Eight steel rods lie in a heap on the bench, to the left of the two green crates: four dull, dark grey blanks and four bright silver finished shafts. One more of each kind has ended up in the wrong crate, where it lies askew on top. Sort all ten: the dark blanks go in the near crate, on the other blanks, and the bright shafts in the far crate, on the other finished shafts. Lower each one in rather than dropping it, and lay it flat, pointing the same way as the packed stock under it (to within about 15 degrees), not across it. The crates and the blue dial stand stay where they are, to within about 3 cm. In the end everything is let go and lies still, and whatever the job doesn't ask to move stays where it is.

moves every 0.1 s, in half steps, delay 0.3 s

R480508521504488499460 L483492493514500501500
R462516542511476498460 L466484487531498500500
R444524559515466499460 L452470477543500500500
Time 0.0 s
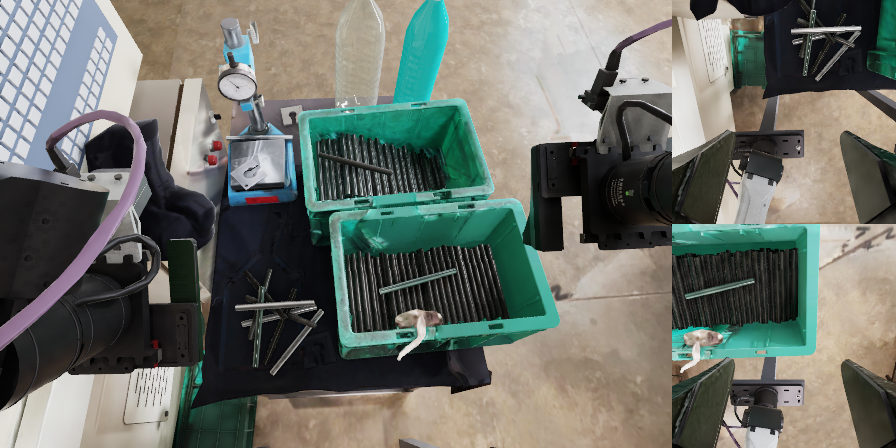C564 R563600298499589545600499505087 L452599273500588547600499502087

R438524568518460499473 L444452473551500501500
R437518574522458500479 L446442475550500503500
R434518577524456503493 L451444480546502507500
R432520581524454503500 L455446481541504508500
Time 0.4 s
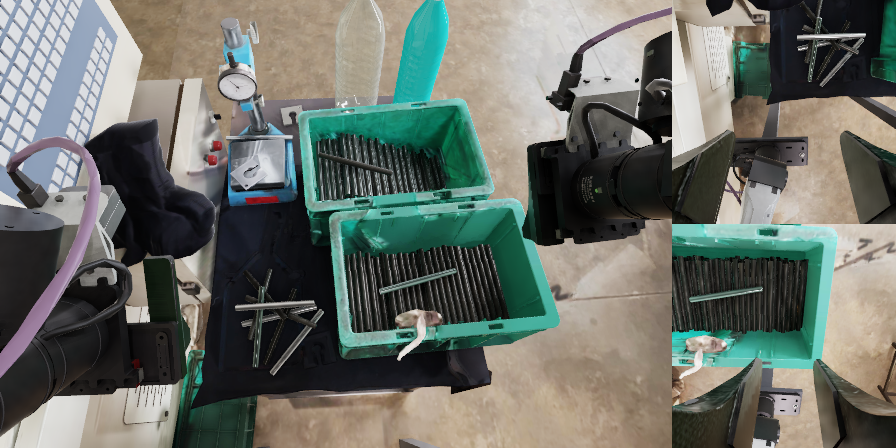C564 R557604304494588547599498517028 L446597269499580560600498504087

R430522580522454504500 L459444480539506507500
R428522580522452504500 L480460490529510506500
R426520580524452504500 L504472501519518506500
R425520575523450506500 L522482510513524505500
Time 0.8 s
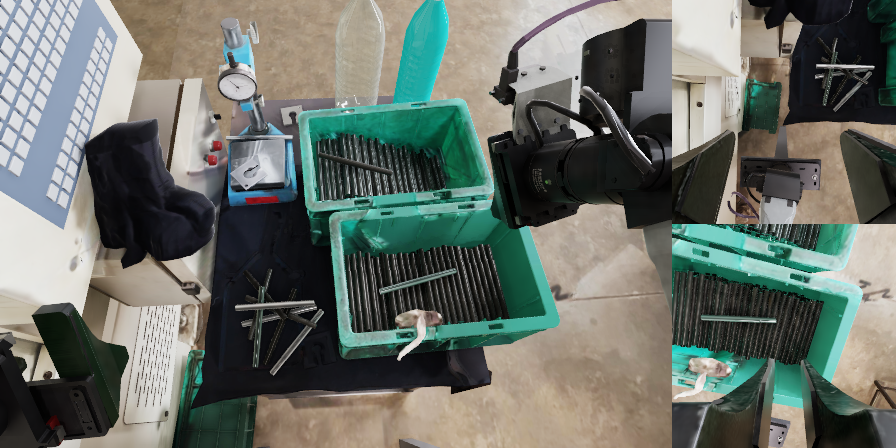C564 R548608313483584552593496536021 L436589263492566575599499512087

R423520575523450508500 L517484509511518504500
R421522574522450510500 L509486508510512502500
R419524572520448510500 L507486505510508502500
R418524570520448510500 L505488505508506501500
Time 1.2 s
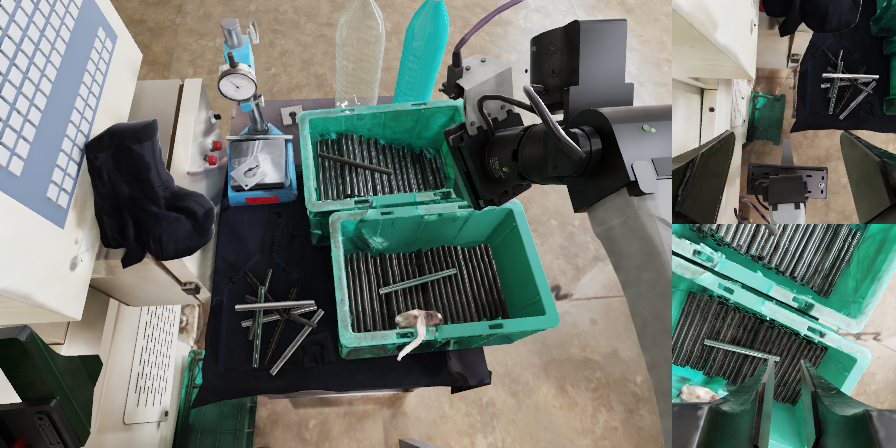C564 R538613324470579553583495555021 L435587262493562578600500509087

R416524567520448512500 L504492503506504501500
R416518566520448514500 L502496500
R414512565521448516500
R414508565521446516500
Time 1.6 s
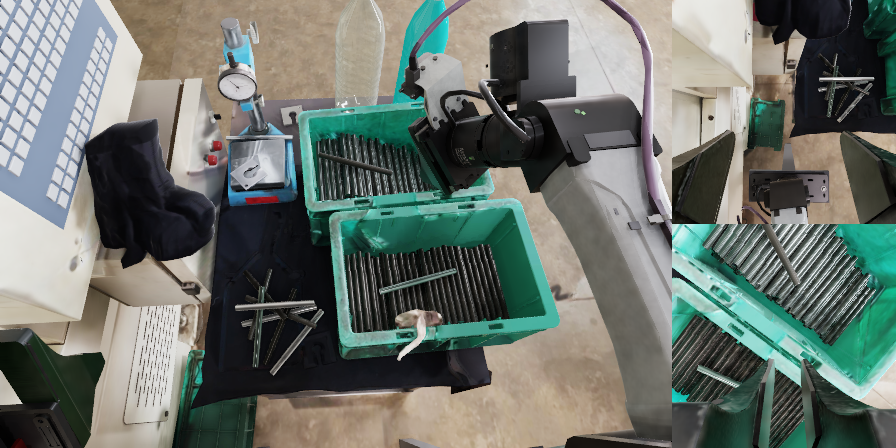C564 R527621334454575547567495574021 L436586263496559581600500504087

R415508561521446518500
R416516557515448517500
R424522547511452516500
R439514531508462514500
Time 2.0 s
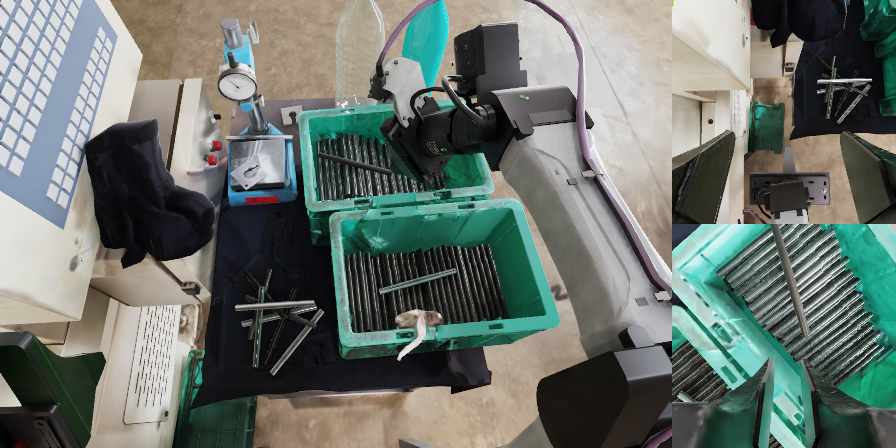C564 R518626342441570540552495585021 L436586263497559581600500504087

R454516520504472511500
R463514513500480508500
R467516512499484508500
R470520509497486507500
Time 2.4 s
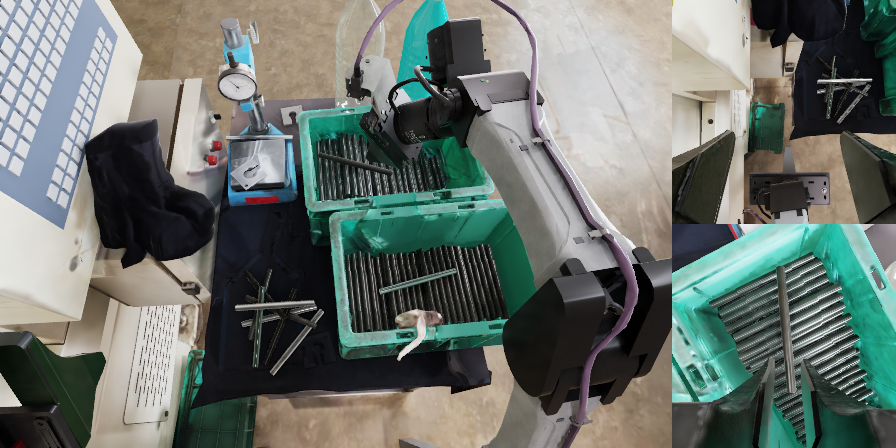C564 R510631350431565532536493593021 L436586263497559581600500504087

R473520505495488505500
R475514505495488505500
R475510503497488506500
R476512497495490505500
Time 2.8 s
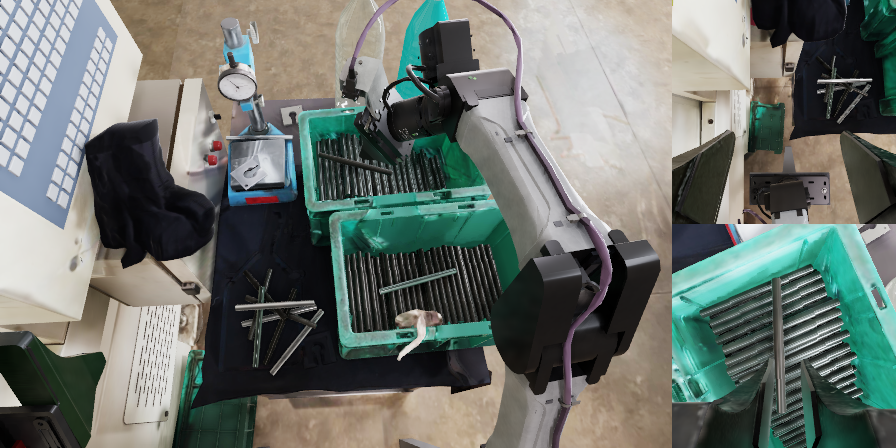C564 R508635353430565529533494594021 L436586263497559581600500504087

R477516494493490505500
R476516496493490505500
R478510496493490505500
R481506490493492505500
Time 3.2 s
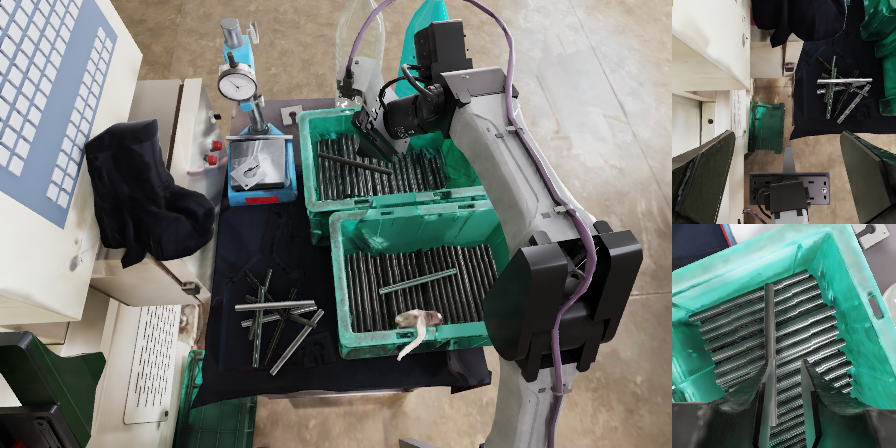C564 R507636355429564529532493594021 L436586263497559581600500504087

R482502486493492505500
R485502485493492505500
R485502485493492505500
R485502485493492503500
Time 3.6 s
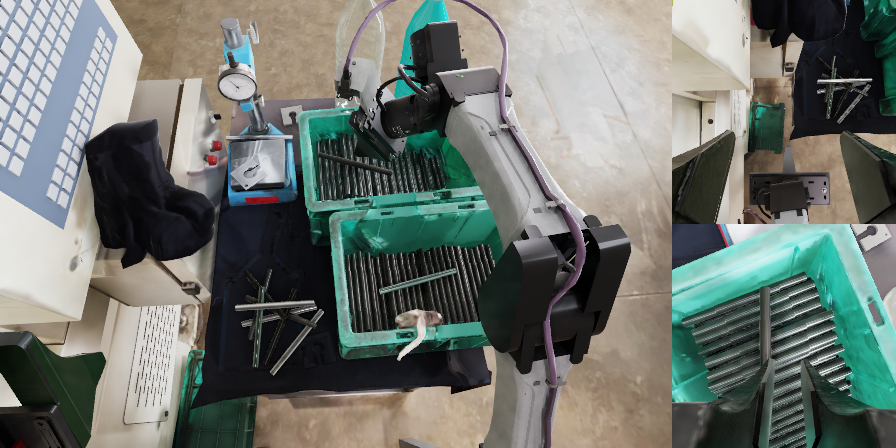C564 R507638356429564528531493595021 L436586263497559581600500504087

R486504487493494503500
R490504490496496501500
R495504493
hold
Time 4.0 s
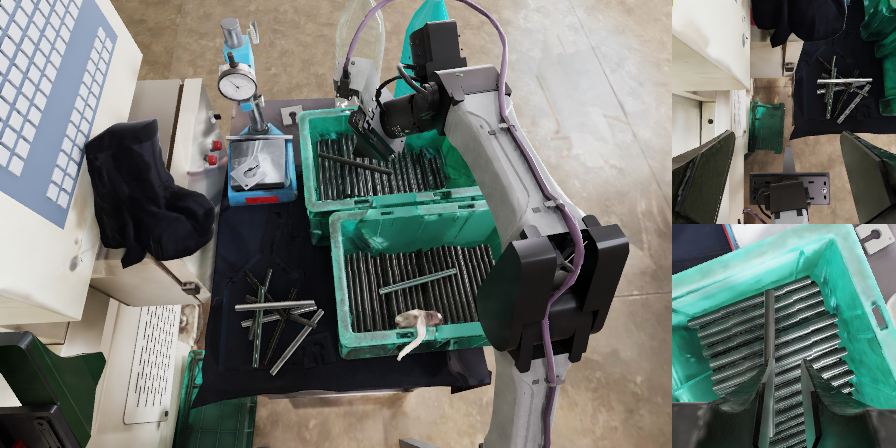C564 R505637355427564525529495596021 L436586263497559581600500504087

hold
hold
R495506495498500500506
R488512490496498499506
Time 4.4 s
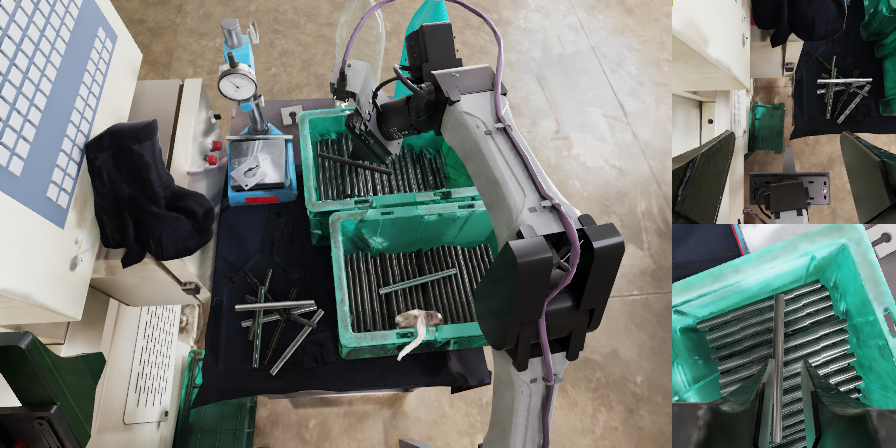C564 R504638354427564524528497596021 L436586263497559581600500504087

R488520490
R491530492492498499500
R497540493490500498500
R501546496490500498500
R503542496490500498500
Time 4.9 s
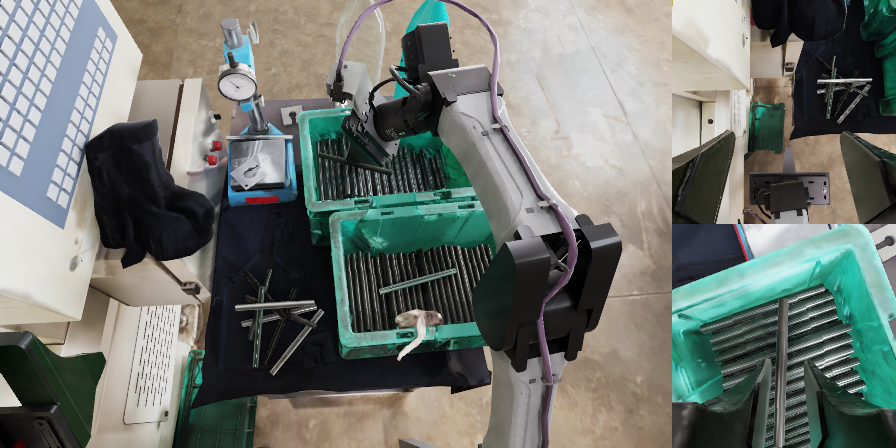C564 R502638353426564522527497596027 L436586263497559581600500504087

R503536496492500499500
R503528496494500499500
R503518496
R503518496
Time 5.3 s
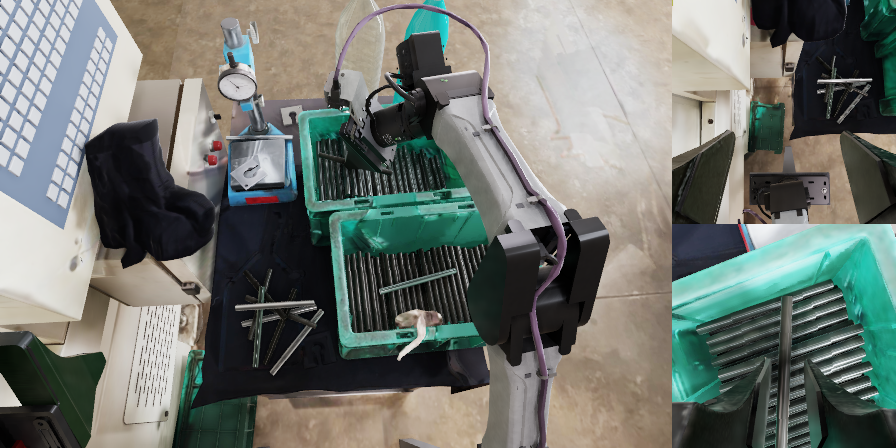C564 R502643354427565520526501596027 L436586263497559581600500504087

R503516496
R503516496
R503516496
R503516496
R503516496
R503516496496502499473
R503516496496502499473
R501514492494502499486
R504514491493502497491
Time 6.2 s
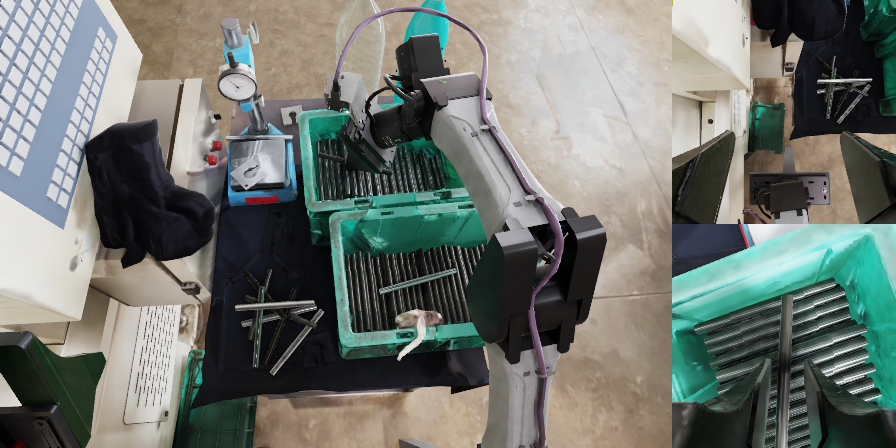C564 R502643354426564520526499597014 L436586263497559581600500504087

R504516491493502497491
R504514491493502497491
R503496493496502497491
R503480493500502498491
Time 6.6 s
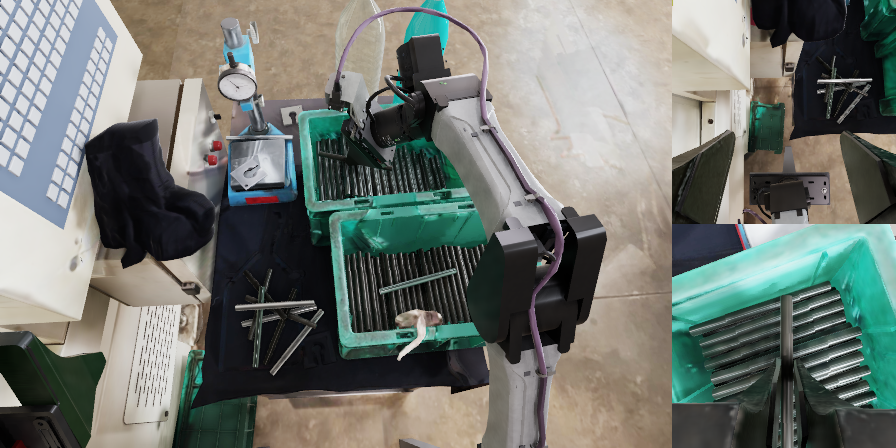C564 R502643354426564520526499597010 L436586263497559581600500504087

R503452493506502499491
R503424493512504500491
R503426493512504500491
R503428493512502500491
R503428493512502500491
R503428493512502500491
R503428493512502500491
R503428493512504500491
R503430496514502501491
R502440502514502501491
R501464504510502500491
R499490506
R499504506
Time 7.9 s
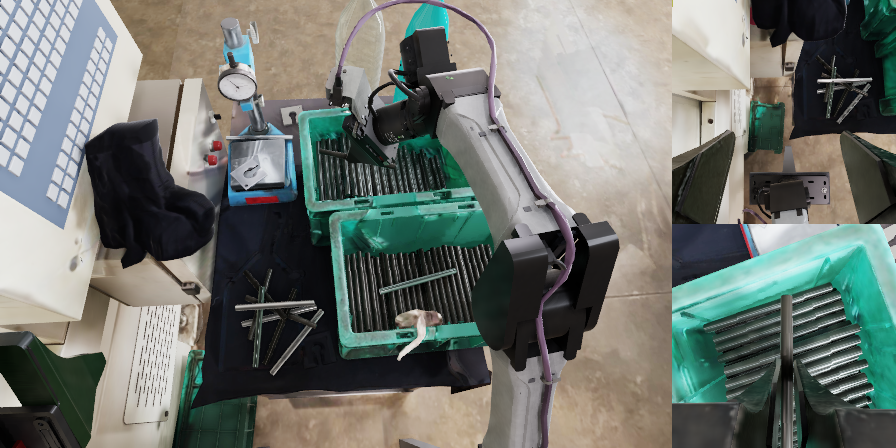C564 R503636353425563522526496597010 L436586263497559581600500504087

R499504506
R499504506
R499504506
R499504506
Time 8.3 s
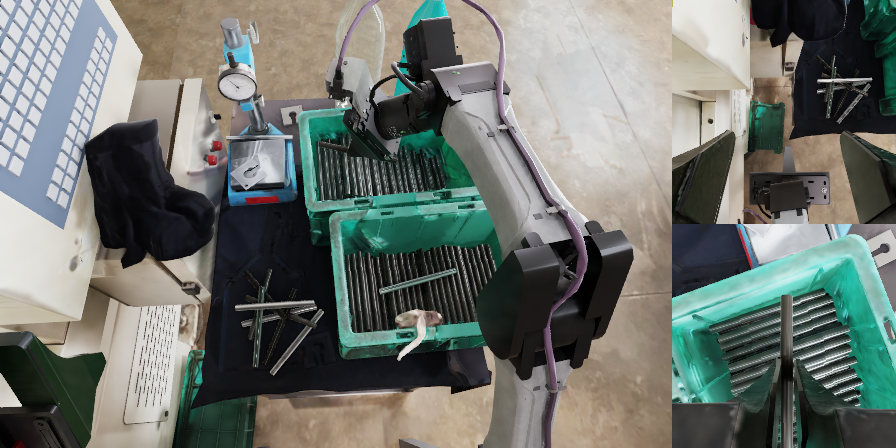C564 R503634352426563524526495596010 L436586263497559581600500504087

R499502506
R499502506
R499502506
R499502506
R499502506
R499502506
R499502506
R499502504
R499502504
R500504502
hold
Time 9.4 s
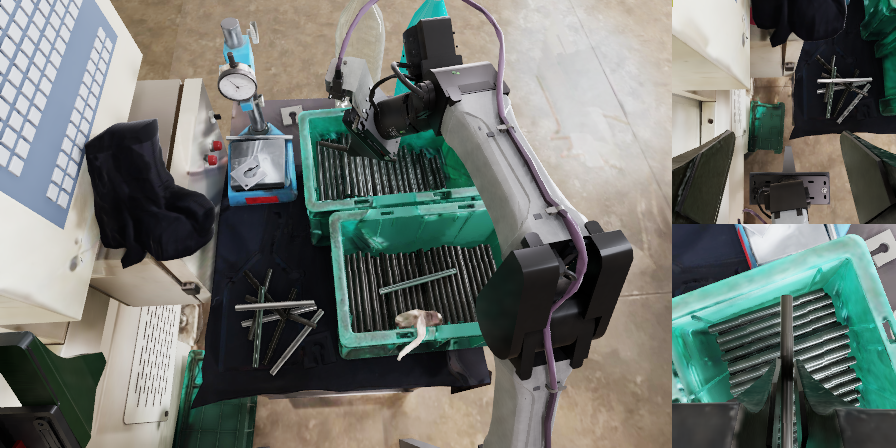C564 R503634353426563524527494596010 L436586263497559581600500504087

hold
R500504500
R500504500
R514482488500510502491
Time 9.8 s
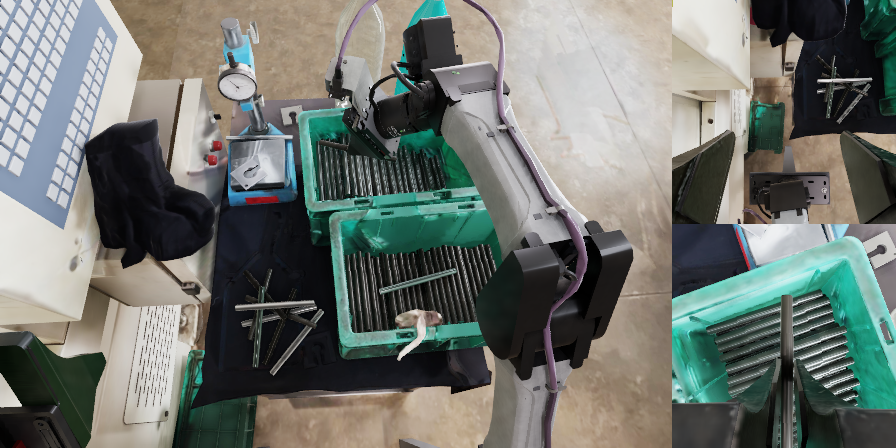C564 R503634353426563525527494596010 L436586263497559581600500504087

R526458479501520504491
R548448460503534507491
R562426451510544510491
R574418453518552512491
R580424464522556510491
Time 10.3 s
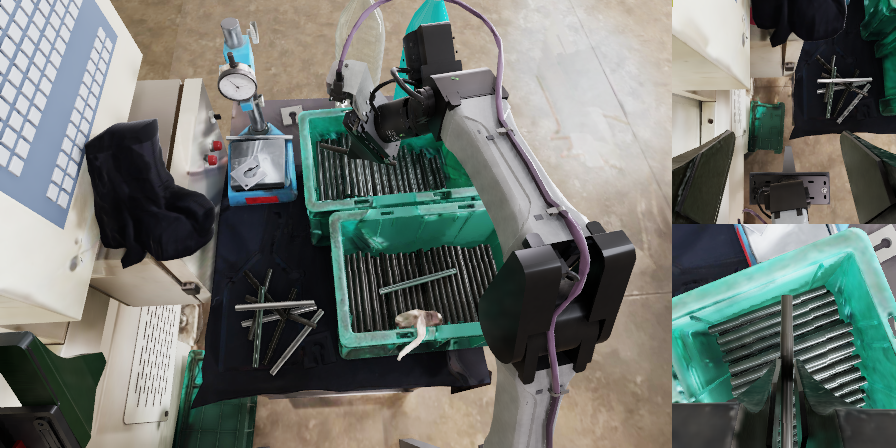C564 R505635348428563527534499594010 L436586263497559581600500504087

R581444469522558510491
R580464466519558510491
R582474465517560507491
R584472465519560508491
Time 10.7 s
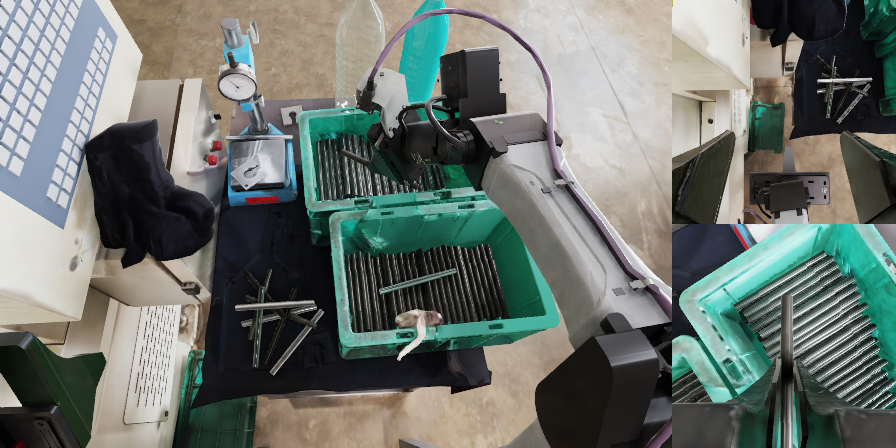C564 R514627339433559546553495584010 L436586263497559581600500504087

R586472463521560506491
R589476462521560506491
R589480460522560504491
R589484460520560502491
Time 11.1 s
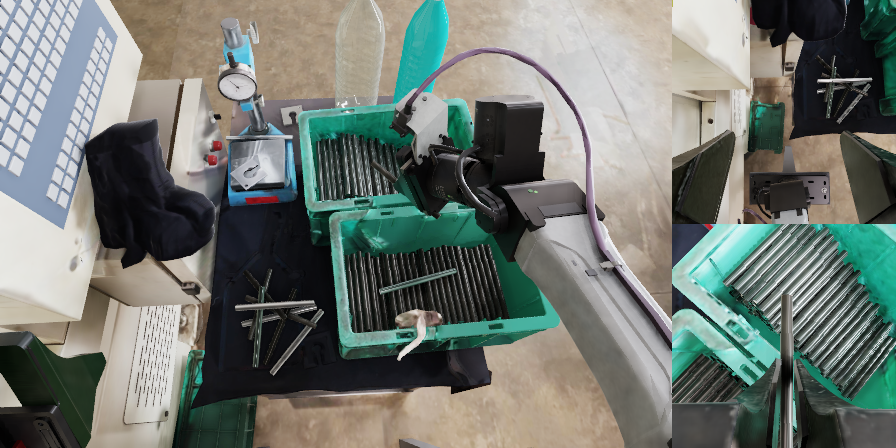C564 R524628330446555563573494568010 L436586263497559581600500504087

R591490458520560502491
R591494458518560499491
R594500457518558499491
R594506457516558499491
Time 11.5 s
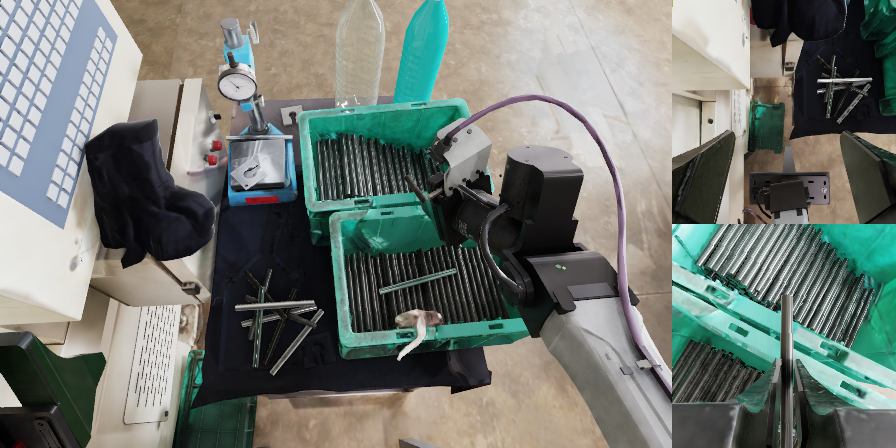C564 R534628321462551577588492547010 L436586263497559581600500504087

R592518456517554497491
R587526458515550497491
R573544467507538497491
R561556477499530496491
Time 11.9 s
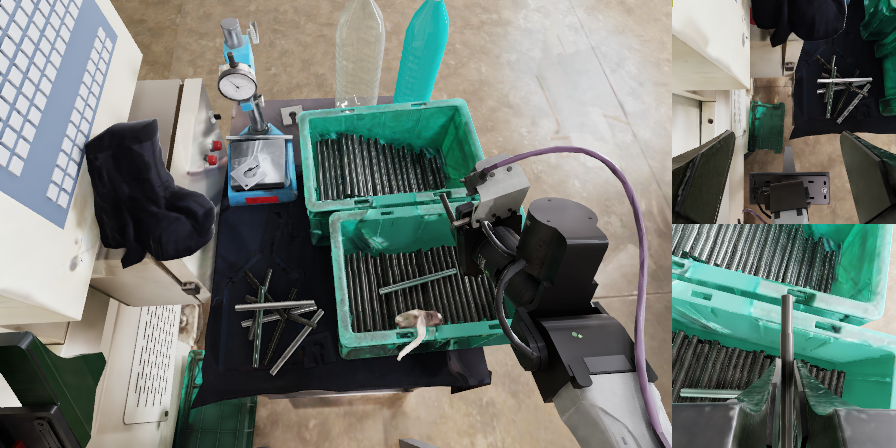C564 R546632312484548586597490523010 L436586263497559581600500504087

R547564489491520496491
R534566494486516497491
R529554497488514498491
R523550498488510498491
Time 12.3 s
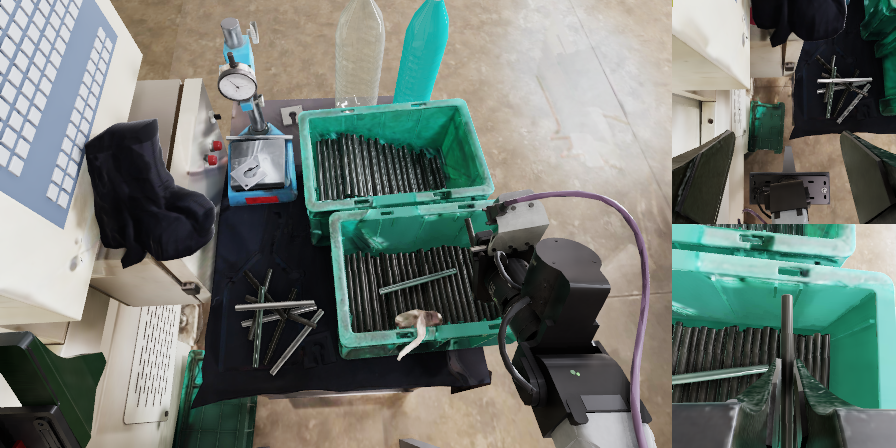C564 R553641307494551586599490513010 L436586263497559581600500504087

R523540498491510496491
R520538500493510497491
R518532499494508497491
R518524499497508495491
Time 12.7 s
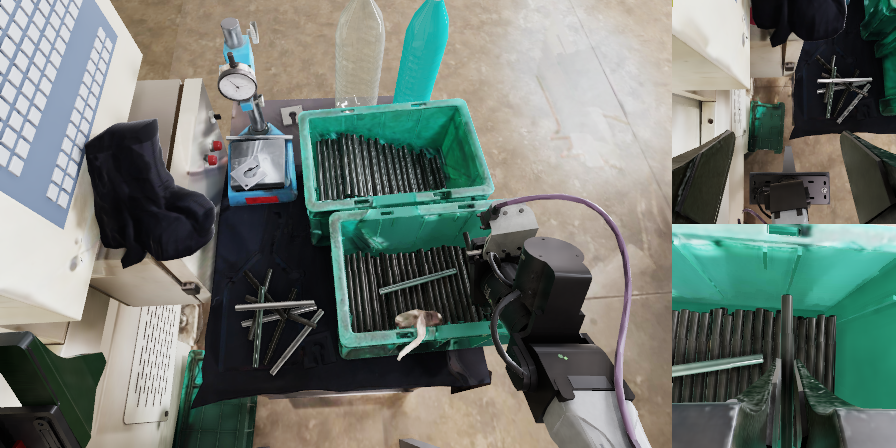C564 R554649307495560580599492512010 L436586263497559581600500504087

R518524499497508495491
R519524497497508495491
R519518497497508495491
R519518497497508495491
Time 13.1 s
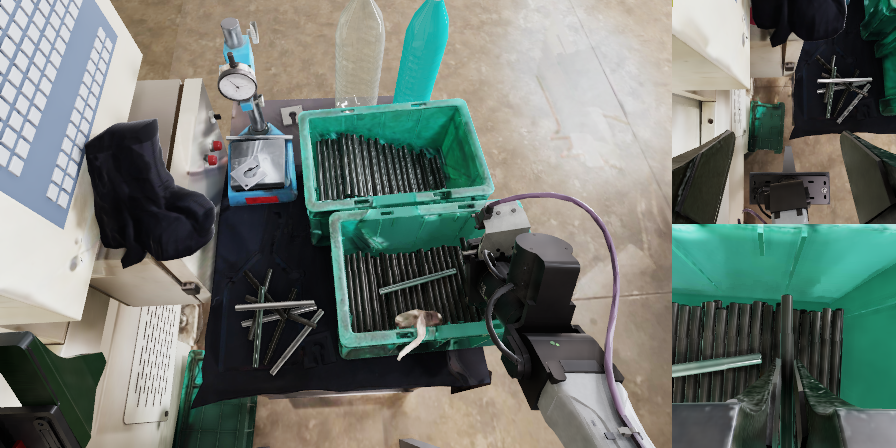C564 R554653307495564577599492513010 L436586263497559581600500504087

R519518497497508495491
R518514499499508496491
R518508499501508496491
R519508497499508496491
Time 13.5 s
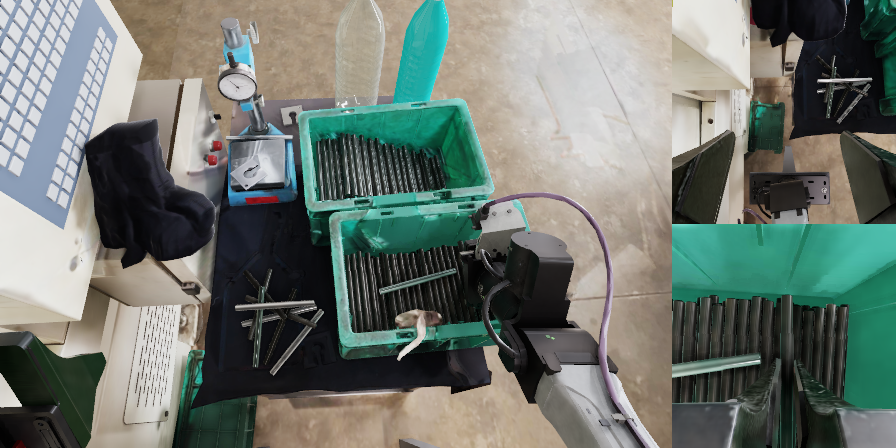C564 R554656307495566575599493513010 L436586263497559581600500504087

R519508496499508496491
R519508496499508496491
R519508496499508496491
R517508495499508496491
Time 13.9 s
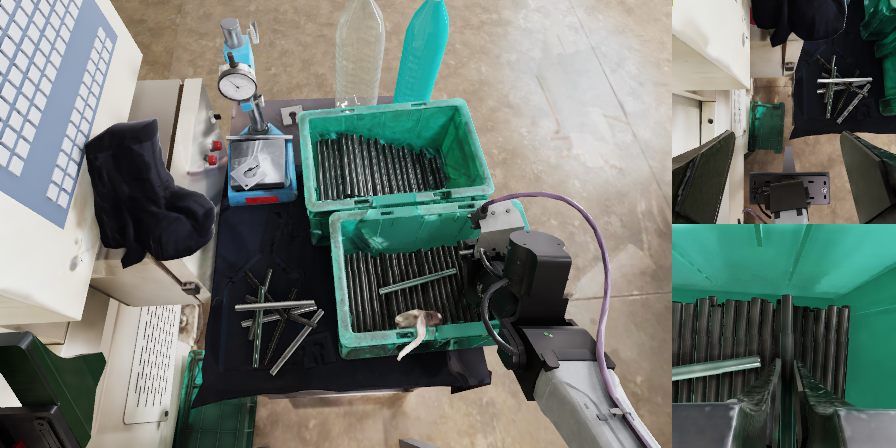C564 R554656307495566575599493513010 L436586263497559581600500504087

R513508494499506496491
R507508493
R503504494
hold
R500496502
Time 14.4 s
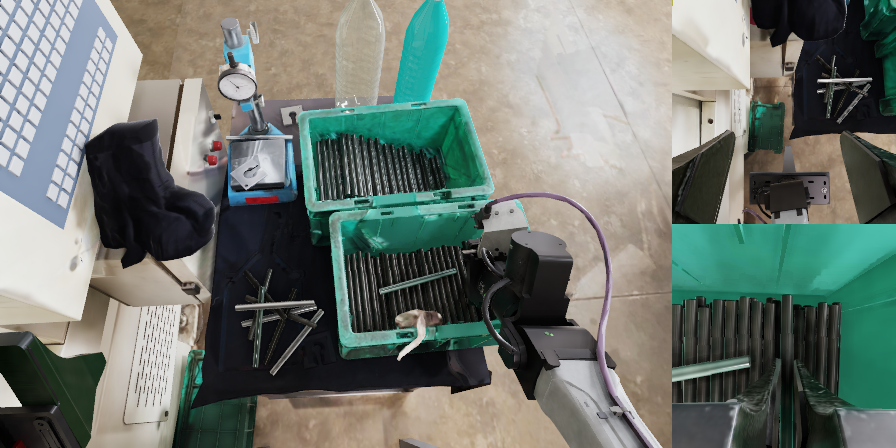C564 R556657307499567574599491509010 L436586263497559581600500504087

R498496502
R498496502
R498496502
R498496502
R497496504
R500496502
R500496502
R498496502
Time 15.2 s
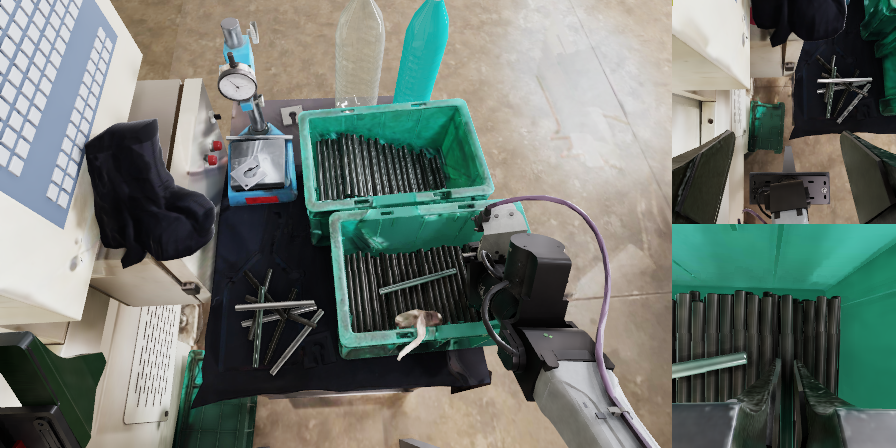C564 R556658306500567574599491509010 L436586263497559581600500504087

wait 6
R498498500500500500514
R498498502500500500508
R498484502506500501506
R498474500510498502500
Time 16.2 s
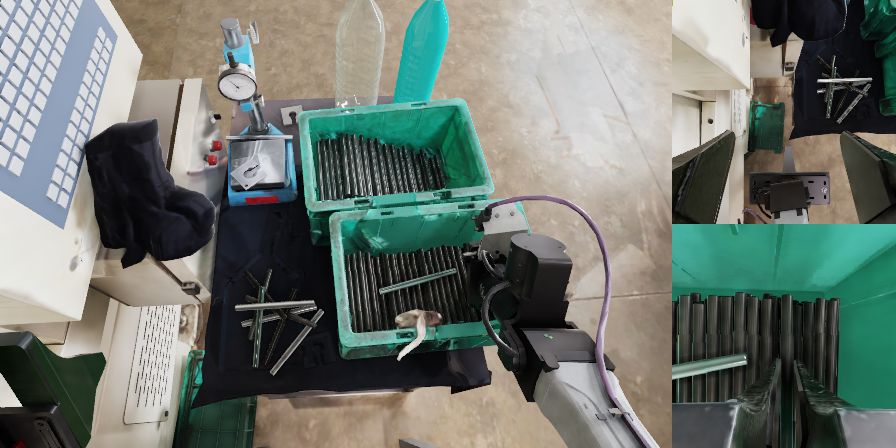C564 R556657307500567575599491509011 L436586263497559581600500504087

R487458502506488501500
R475452503496476499500
R469460500487464495500
R464468495481454494500
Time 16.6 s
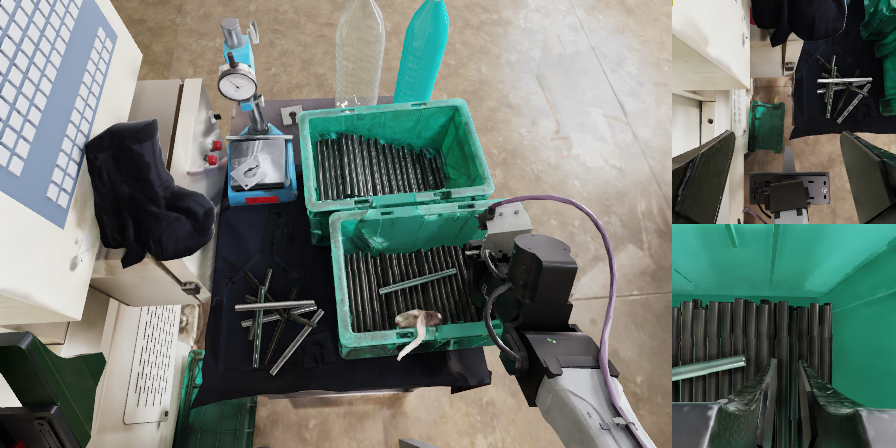C564 R557653307500562579599490508018 L436586263497559581600500504087

R463490483477448492500
R464508475471444490500
R465516471471442490500
R466512473471442490500
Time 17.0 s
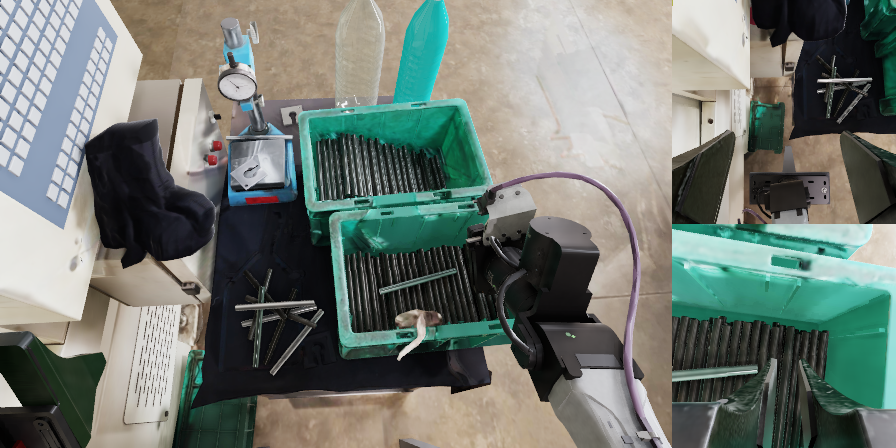C564 R552643311488560579596486525018 L436586263497559581600500504087

R465512471475440491500
R467512471476440489500
R468514467478440490500
R468514467478440490500
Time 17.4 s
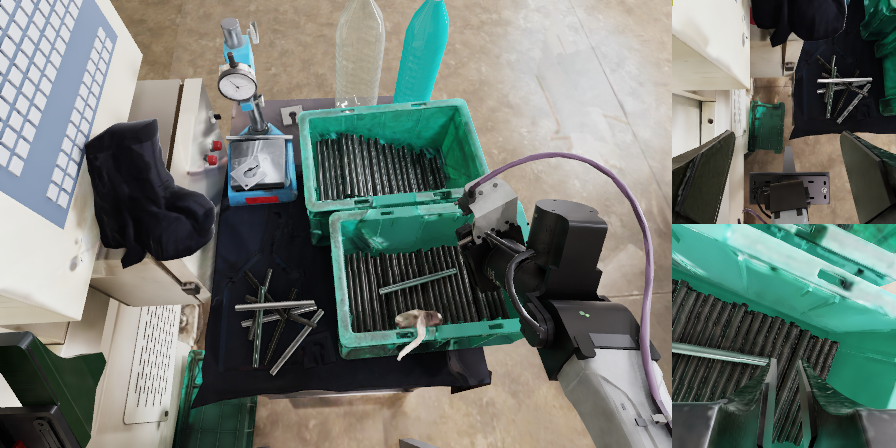C564 R548641310473567570586483549018 L436586263497559581600500504087

R468514465478438490500
R468514463478438490500
R469516461478438490500
R467518459477438492500
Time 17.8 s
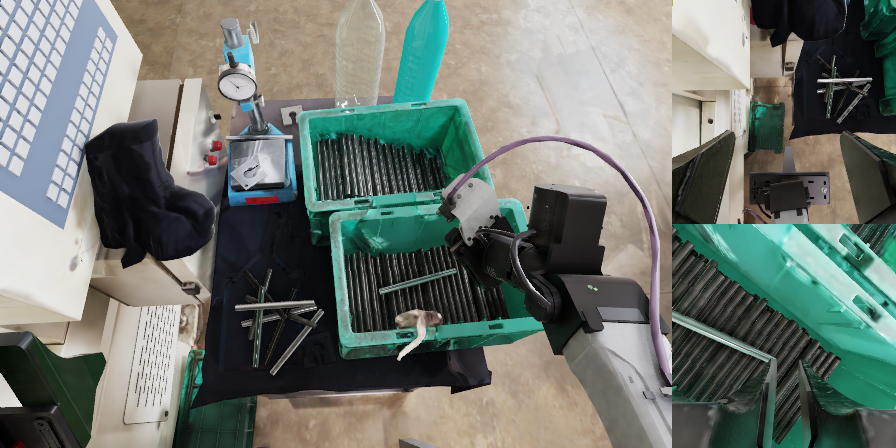C564 R545641309462572558568479570018 L436586263497559581600500504087

R467518459479438492500
R465518457479438492500
R463518456479436492500
R462516454479436492500
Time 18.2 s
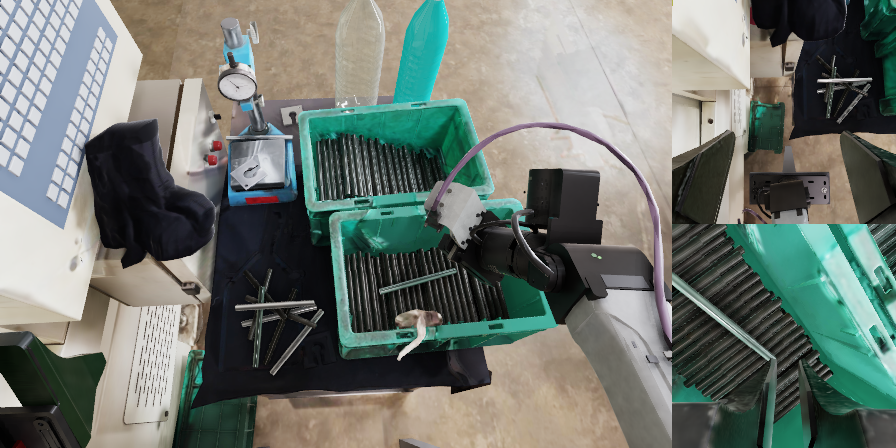C564 R543640309454576545546477586018 L436586263497559581600500504087

R462518454479436492500
R463520450479436492500
R465524451477436492500
R467526451475438491500
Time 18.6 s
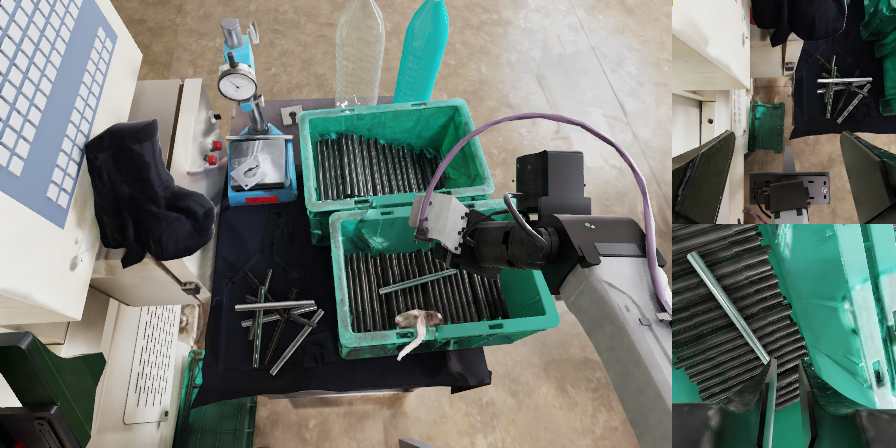C564 R540641308450580532519474595018 L436586263497559581600500504087

R470532454472450495500
R474534452472462497500
R480534454470472498500
R482530458472478499500
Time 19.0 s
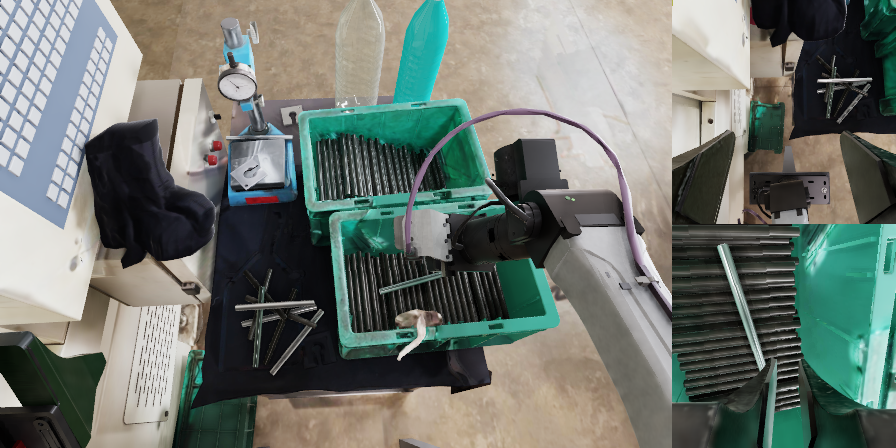C564 R536643308449584517491475596018 L436586263497559581600500504087

R483528460472482499500
R483528460470484498500
R485528459470484498500
R489524459472488499500
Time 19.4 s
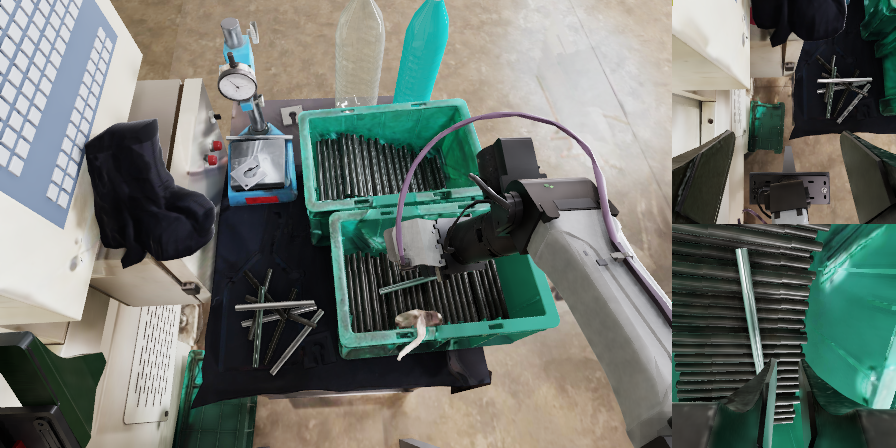C564 R533646307449585509480478595018 L436586263497559581600500504087

R492518458472490499500
R494514458474492499500
R494512458474494499500
R494514456474494499500
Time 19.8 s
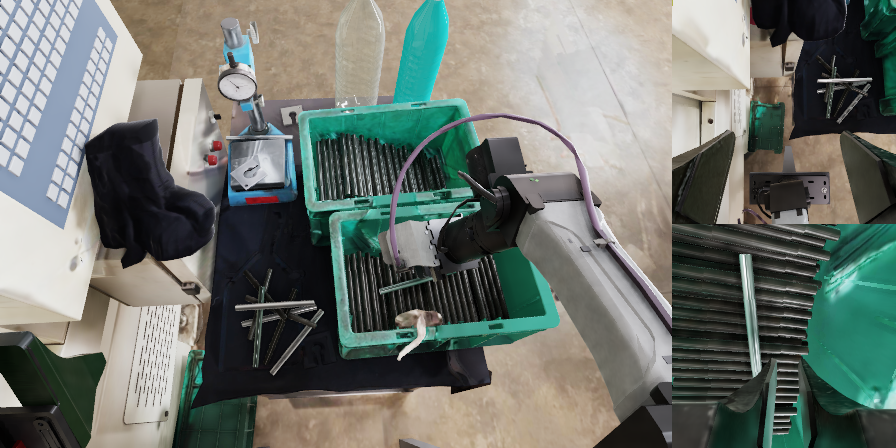C564 R532648307449586506476480595018 L436586263497559581600500504087

R494514456474494499500
R496512458476496499500
R499508461480498500500
R500502467484500499500
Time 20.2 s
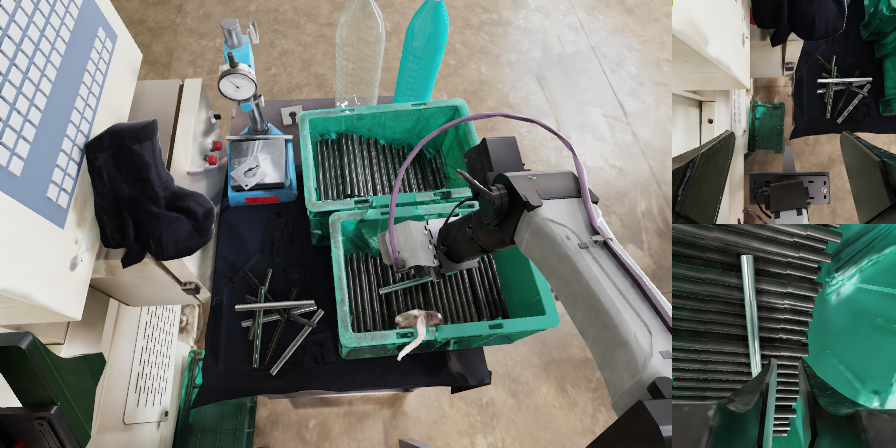C564 R532649307449586502474483595018 L436586263497559581600500504087

R501500476488500500500
R499500484492500500500
R500500490
R499500494
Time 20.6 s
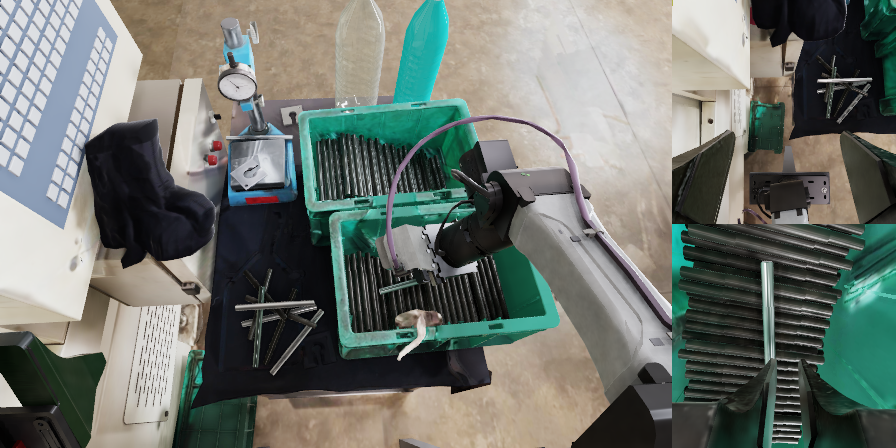C564 R532650303450586496474488596018 L436586263497559581600500504087

hold
hold
hold
R500518498494500501509
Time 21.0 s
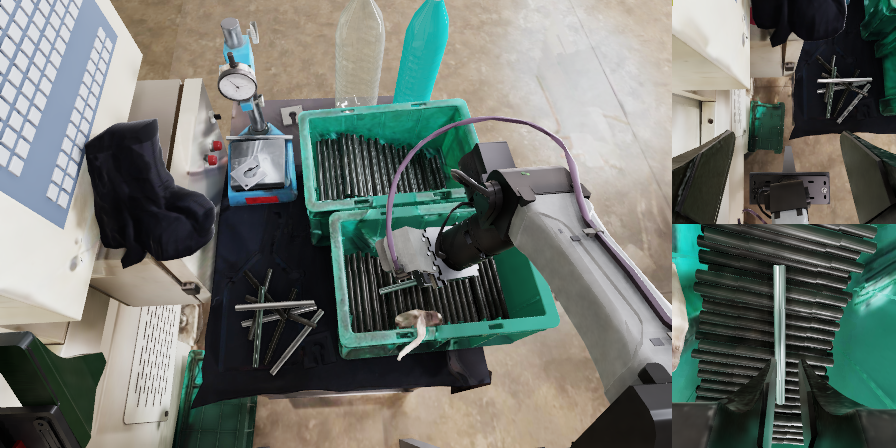C564 R532650302450586494474491596018 L436586263497559581600500504087

R499534494486500499509
R499544494484500499506
R499542496484500499500
R500530498488500500500
R500524498492500500500
